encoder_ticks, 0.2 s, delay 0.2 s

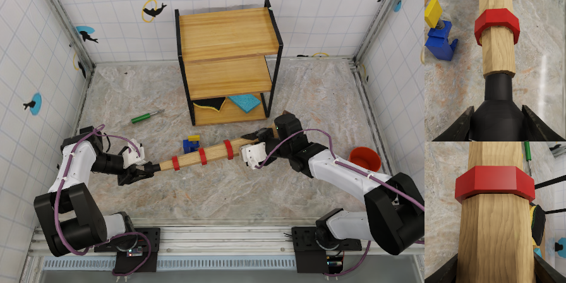R joints 30 74 35 0 -25 -78, 270 -71 127, 41 71 -58, 68 18 71, 54. L joints 17 73 44 -69 47 97, 191 235 125, 14 -73 -67, -97 -23 4, 40. Camera -179 5 951, 49 3 -87, 0 -100 -4
2390,2885,2441,2049,1761,1158,54,2239,2882,2549,1267,2586,3152,40

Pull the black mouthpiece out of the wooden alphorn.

2382,2881,2433,2048,1778,1160,41,2352,2926,2582,1199,2531,3282,30
